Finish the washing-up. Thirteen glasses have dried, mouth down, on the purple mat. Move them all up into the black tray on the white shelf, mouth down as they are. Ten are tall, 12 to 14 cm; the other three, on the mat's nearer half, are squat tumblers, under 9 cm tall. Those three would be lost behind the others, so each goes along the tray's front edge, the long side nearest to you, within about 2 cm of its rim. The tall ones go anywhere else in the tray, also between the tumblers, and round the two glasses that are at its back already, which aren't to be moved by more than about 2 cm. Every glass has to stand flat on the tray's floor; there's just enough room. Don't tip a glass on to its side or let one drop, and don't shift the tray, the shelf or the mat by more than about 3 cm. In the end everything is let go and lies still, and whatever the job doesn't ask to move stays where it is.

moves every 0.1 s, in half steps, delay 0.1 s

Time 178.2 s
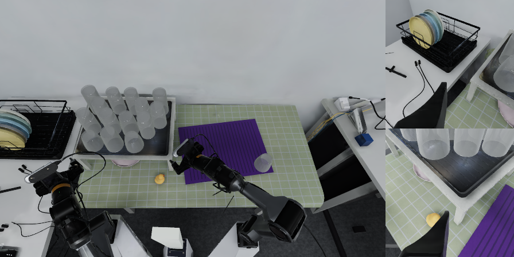C559 R491712345445565553569500572095 L381688321447546572581500559091

R644544501500532500500
R644544503500540500500
R646544505498546500500
R646546505498550502500
R646548507498552502500
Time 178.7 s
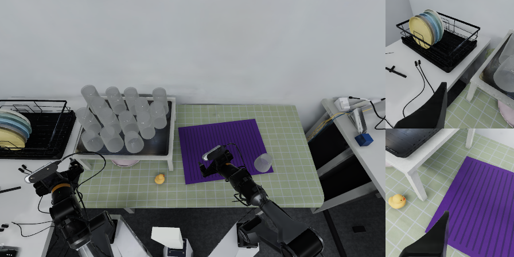C559 R523721344462566564586499552095 L381688321447546572581500559091

R646548507500554502500
R646548507500558502500
R648548507500560502500
R648548507500560502500
R648548507500560500500
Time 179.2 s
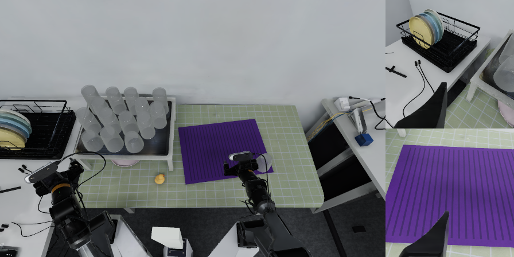C559 R558732346494566575600500508095 L381688321447546572581500559091

R646550507500558502500
R642552507500556502500
R622544506500546502500
R602536503500538502500
R572526503500526500500
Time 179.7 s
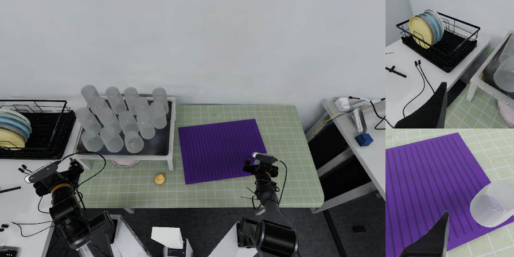C559 R585742347521567571596500472095 L381688321447546572581500559091

R550518502502518500500
R530508503502510500500
R516504503502506500500
R508502502
R506502502
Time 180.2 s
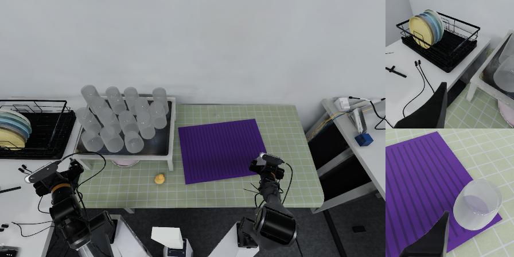C559 R590744347526567570594500465095 L381688321447546572581500559091

R506504502
R506502502
R506502502
R504500502
hold
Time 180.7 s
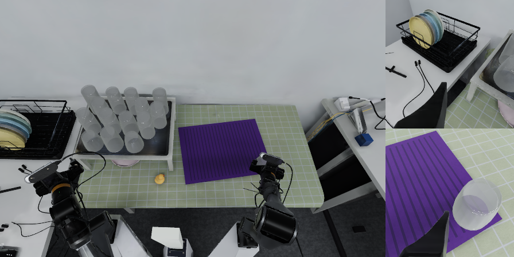C559 R591745347526567569594500465095 L381688321447546572581500559091

hold
hold
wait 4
R502508508
R503518516
R509532532
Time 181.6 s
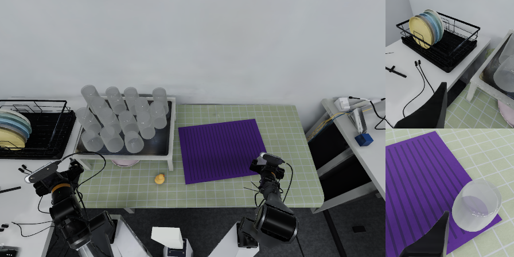C559 R591745347527567569593500464095 L381688321447546572581500559091

R516542545
R514542547
R512534543
R505526532
R503520526
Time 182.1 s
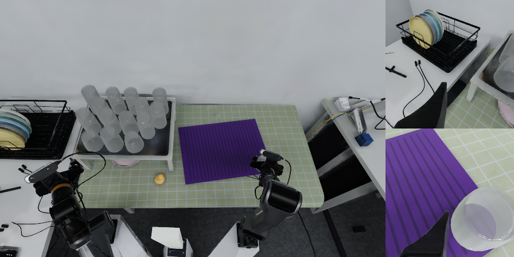C559 R595754355527567569593500463095 L381688321447546572581500559091

R501514518
R501508514
R498504508500498502460
R496502504500498502460
R494500502500498502470
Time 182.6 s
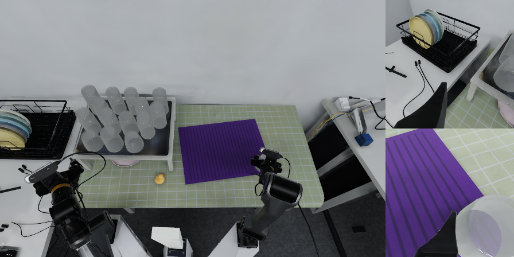C559 R596756358527567569593500464075 L381688321447546572581500559091

R494502500500498500481
R494502500500498502481
R494502500500498502481
R496482500
R498462498
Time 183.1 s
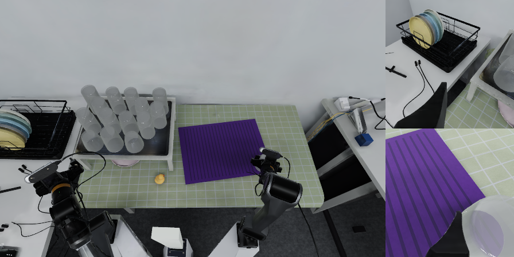C559 R596756359526567569594500465070 L381688321447546572581500559091

R500446498
R504432504
R506444508506502496490
R506462506506502496490
R504476506506500496490
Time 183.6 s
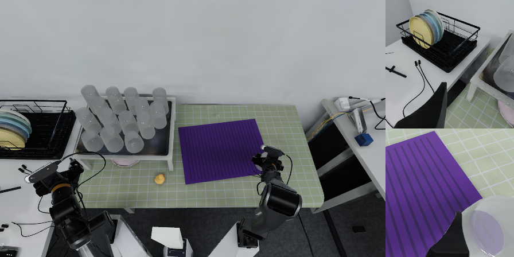C559 R595750357525569568593501464070 L381688321447546572581500559091

R504480506506500498490
R504480508506500498490
R502480508506500496490
R490474504506496498490
R476470501504492498490
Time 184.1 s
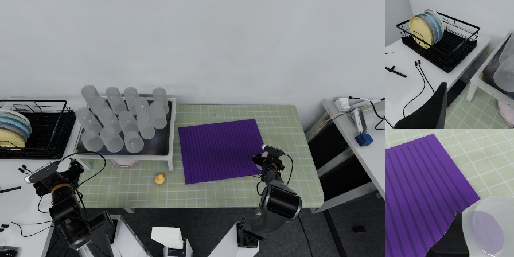C559 R595748358526568568593500464070 L381688321447546572581500559091

R444452493502482500490
R413438484498474500490
R387428475498466500490
R372426470496460500490
R366426470496456500490
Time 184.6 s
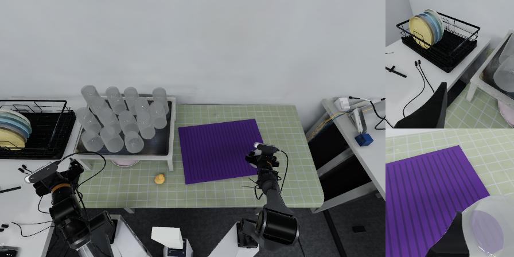C559 R580735356515566573598500480070 L381688321447546572581500559091

R362428470498452500490
R359430473498448500490
R355434473498446500490
R353438475498444500490
R351442475500442500490
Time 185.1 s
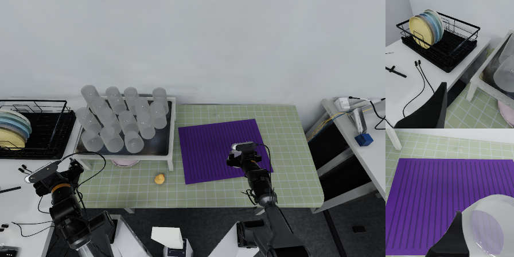C559 R550720351487567573598500517070 L381688321447546572581500559091

R351446477500444500490
R347448479500446500490
R345456485498450500490
R345464489498456500490
R344472497498462500490
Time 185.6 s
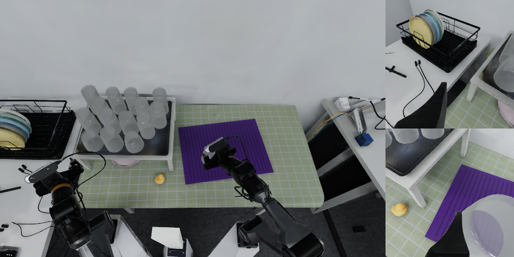C559 R517708346459566562583500555070 L381688321447546572581500559091

R342478503498468500490
R343488517500476500490
R345494527500482500490
R354506547500488500490
R361512561502490500490
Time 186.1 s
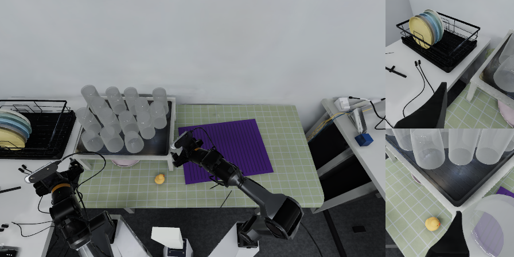C559 R484705349447567552570501571070 L381688321447546572581500559091

R389514565
R413510566
R442504551
R462502536500502500490
R481500519
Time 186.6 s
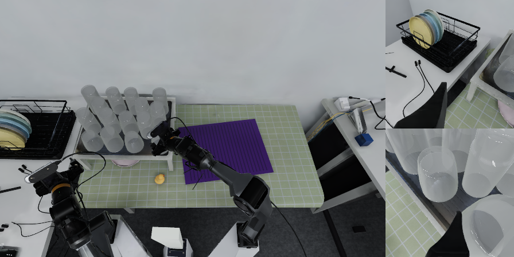C559 R464708361445567550568500574070 L381688321447546572581500559091

R492500510
R498500504
hold
hold
hold
hold
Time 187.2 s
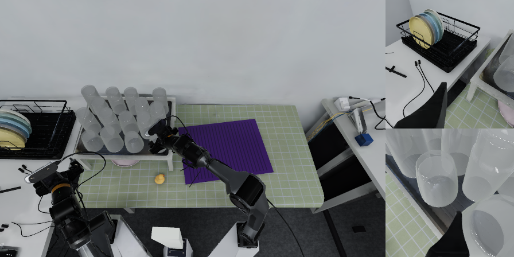C559 R463708363446567550568500573070 L381688321447546572581500559091

hold
hold
hold
R490504508
R483508517
R481522517
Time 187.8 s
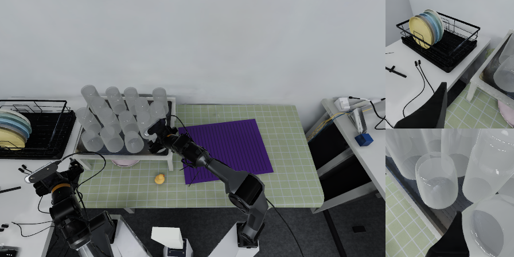C559 R461708364446567550568501573070 L381688321447546572581500559091

R483536513
R488538509
R492532506502498502490
R498526502
R500522500
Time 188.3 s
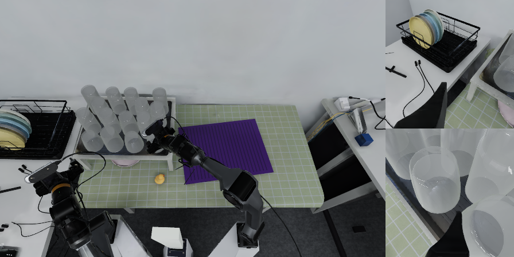C559 R459715366446568550568501573070 L381688321447546572581500559091

R500514500502498500514
R500510500502498500509
R502510500500498498505
R506514498
R508516498
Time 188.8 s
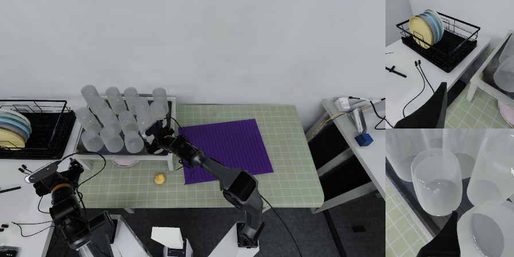C559 R458715366444566550568501574079 L381688321447546572581500559091

R508516498
R512512491
R515506485
R525486477500498500500
R535468468502498502500
